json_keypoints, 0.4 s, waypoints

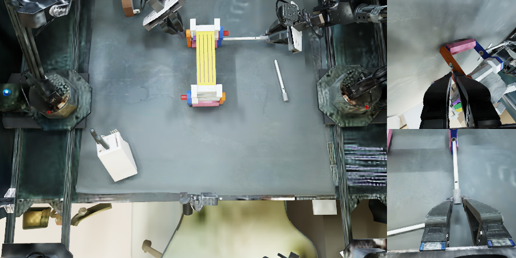R 192 -208 57, 1 76 -65, 100 0 1, 14. L 197 66 72, -40 -60 -69, 31 -80 51, 0. Camera -291 28 1039, 18 1 -98, -1 -100 -1
{"right": {"points": [191.6, -299.2, 135.2, 175.3, -207.9, 57.1, 209.1, -208.0, 57.4]}, "left": {"points": [245.1, 137.2, 155.4, 199.6, 57.6, 77.4, 193.5, 73.6, 67.1]}}

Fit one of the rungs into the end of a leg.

{"right": {"points": [192.8, -285.0, 135.4, 183.2, -193.8, 57.3, 203.2, -193.7, 57.5]}}
